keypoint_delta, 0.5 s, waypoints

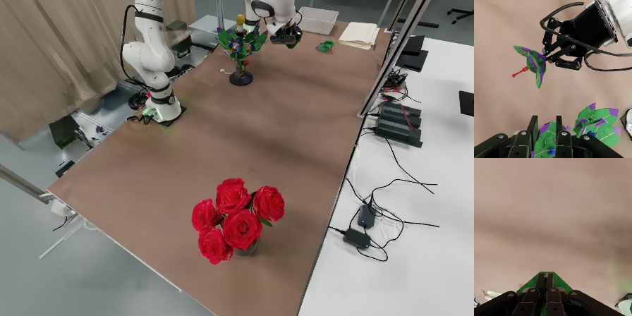R 262 569 1172, 29 84 46, -93 14 34, 8. L 219 426 1316, -12 84 -52, -79 -40 -47, 24. Camera 866, -2 80 60, 100 3 0

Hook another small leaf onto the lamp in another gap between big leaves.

R500500500493501503507499498 L556499441525504495491511523
